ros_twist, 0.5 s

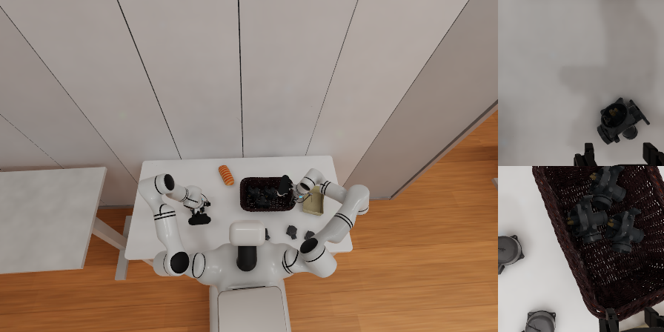R 370 -261 147, 18 6 -98, 92 -38 14, 41. L 368 217 130, 31 4 -95, -6 100 3, 62. Camera -190 -2 1444, 51 -3 -86, -5 -100 0

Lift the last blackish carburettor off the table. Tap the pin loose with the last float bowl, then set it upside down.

right_twist: {linear: {x: -0.092, y: -0.116, z: 0.006}, angular: {x: -0.05, y: 0.10, z: 0.16}}
right_gripper: {position: 0.040}
left_twist: {linear: {x: -0.004, y: 0.001, z: -0.020}, angular: {x: 0.04, y: -0.03, z: 0.24}}
left_gripper: {position: 0.062}
